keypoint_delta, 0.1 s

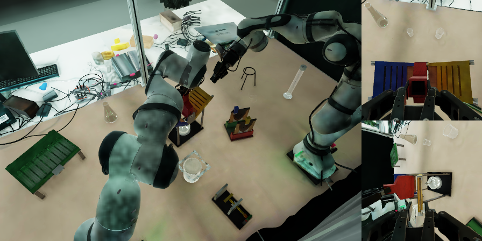R 178 862 928, -63 57 -52, 44 82 37, 29. L 12 836 787, -17 97 19, 76 0 65, 37. Camera 1154, 0 80 60, 100 0 0

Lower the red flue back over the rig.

R500500500498497498502504502 L502518500472499476528500524
